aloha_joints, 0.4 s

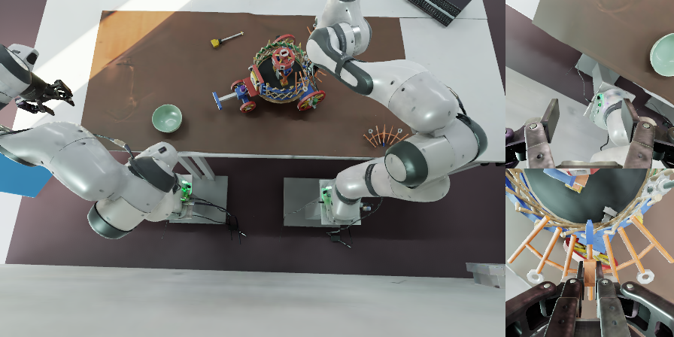R joints 18 -18 4 -128 3 111 -28, 421 -212 241, -1 4 -100, 77 -64 -4, 13. L joints 37 -46 9 -129 5 84 17, 168 651 368, 1 -1 -100, 51 -86 1, 66. Camera -219 11 1142, 25 1 -97, 3 -100 0
[0.638, -0.810, 0.162, -2.258, 0.086, 1.469, 0.301, 0.74, 0.320, -0.317, 0.066, -2.230, 0.058, 1.933, -0.485, 0.14]

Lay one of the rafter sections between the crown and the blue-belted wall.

[0.638, -0.810, 0.162, -2.258, 0.086, 1.469, 0.301, 0.74, 0.329, -0.291, 0.085, -2.204, 0.018, 1.921, -0.510, 0.00]
